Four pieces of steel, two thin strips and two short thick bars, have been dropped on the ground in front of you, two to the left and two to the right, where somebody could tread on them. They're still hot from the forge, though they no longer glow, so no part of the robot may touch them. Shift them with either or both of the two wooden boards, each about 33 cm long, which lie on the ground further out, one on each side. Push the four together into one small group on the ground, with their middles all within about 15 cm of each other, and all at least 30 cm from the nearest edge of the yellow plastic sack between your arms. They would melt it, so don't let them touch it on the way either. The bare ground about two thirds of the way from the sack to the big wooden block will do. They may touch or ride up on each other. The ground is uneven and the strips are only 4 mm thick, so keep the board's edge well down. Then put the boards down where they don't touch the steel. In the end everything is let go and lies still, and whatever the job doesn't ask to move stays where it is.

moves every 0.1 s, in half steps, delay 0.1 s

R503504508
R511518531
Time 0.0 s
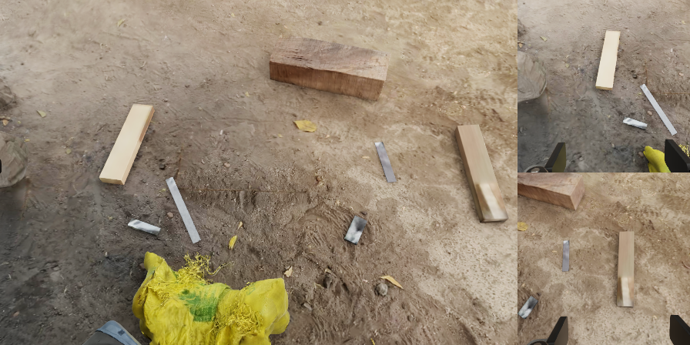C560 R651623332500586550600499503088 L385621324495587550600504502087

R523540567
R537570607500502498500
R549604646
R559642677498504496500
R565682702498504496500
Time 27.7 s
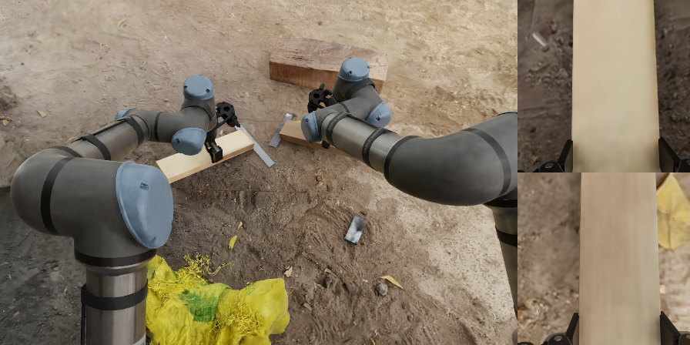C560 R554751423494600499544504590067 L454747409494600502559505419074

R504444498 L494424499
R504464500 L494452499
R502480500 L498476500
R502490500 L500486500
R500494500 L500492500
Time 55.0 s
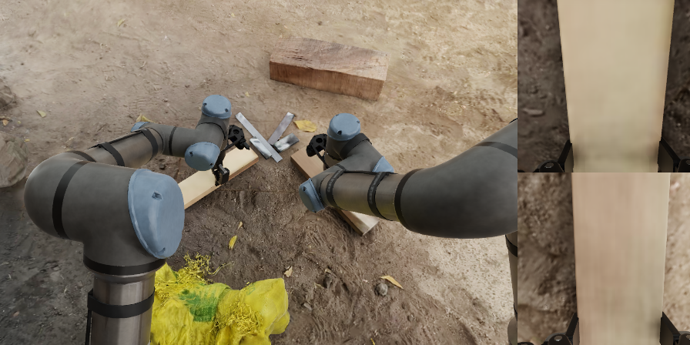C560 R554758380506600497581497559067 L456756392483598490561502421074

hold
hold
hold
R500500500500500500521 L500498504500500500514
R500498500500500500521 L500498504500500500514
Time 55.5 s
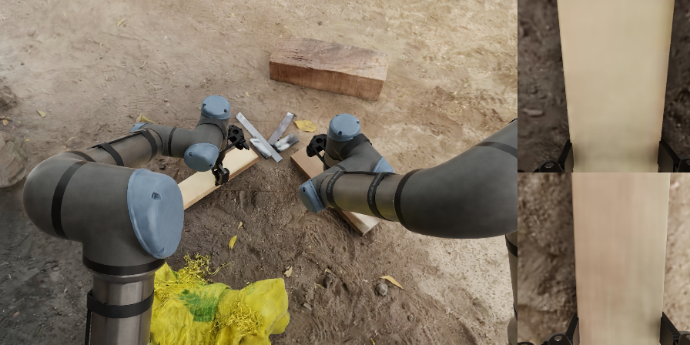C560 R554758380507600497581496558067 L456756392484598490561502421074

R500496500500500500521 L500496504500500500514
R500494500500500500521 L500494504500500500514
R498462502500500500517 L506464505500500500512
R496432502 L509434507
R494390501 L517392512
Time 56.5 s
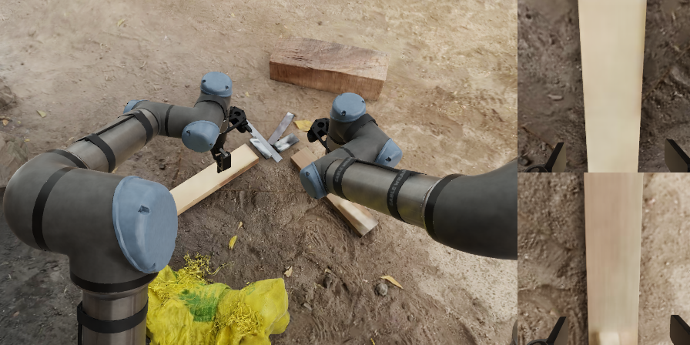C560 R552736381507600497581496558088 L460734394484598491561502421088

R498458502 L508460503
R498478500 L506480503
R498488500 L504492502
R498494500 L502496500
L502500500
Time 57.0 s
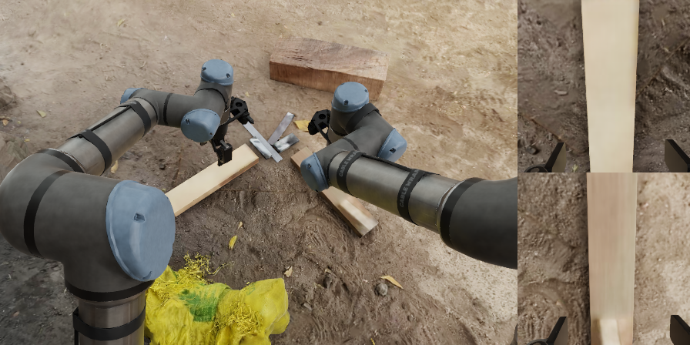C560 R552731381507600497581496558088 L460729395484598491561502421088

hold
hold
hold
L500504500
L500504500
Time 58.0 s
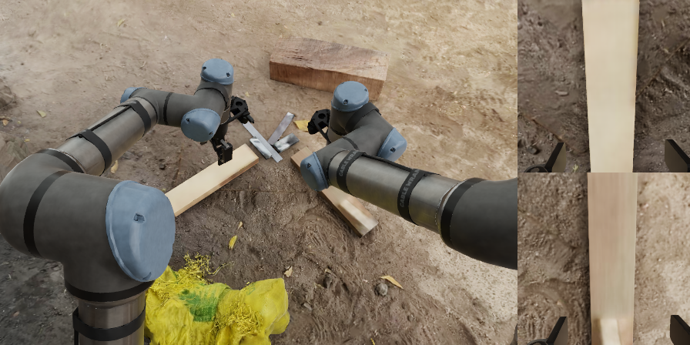C560 R552730381507600497581496558088 L461728395484598491561503421088

hold
hold
hold
hold
hold
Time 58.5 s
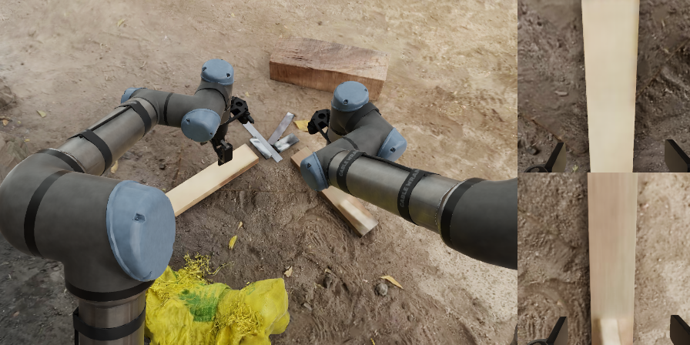C560 R552730381507600497581496558088 L461729395484598491561503421088

done
